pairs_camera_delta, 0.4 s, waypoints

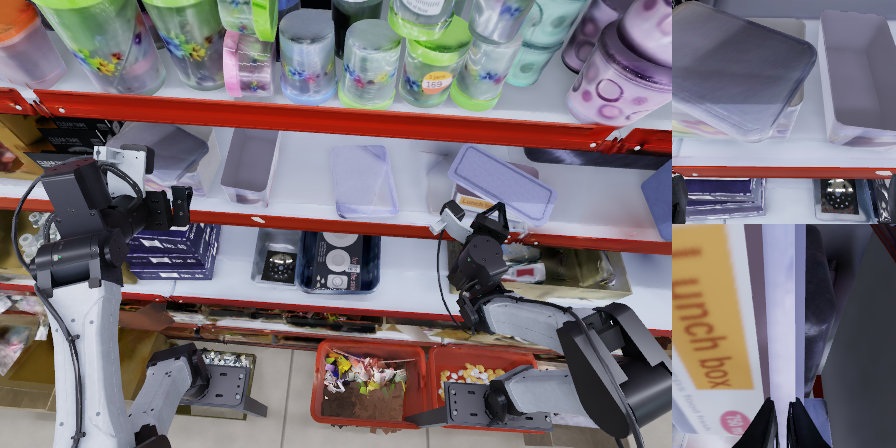R 335 -30 788, 53 -73 43, 0 -51 -86, 8. L -309 -58 666, 4 -43 90, 100 5 -2, 98. Camera 743, 3 -49 -87

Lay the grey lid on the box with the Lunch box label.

R: position x=-61 y=+16 z=-78 rotation rx=+8.4 ry=-25.5 rz=-2.9 grip=-8 | L: position x=+0 y=+0 z=+0
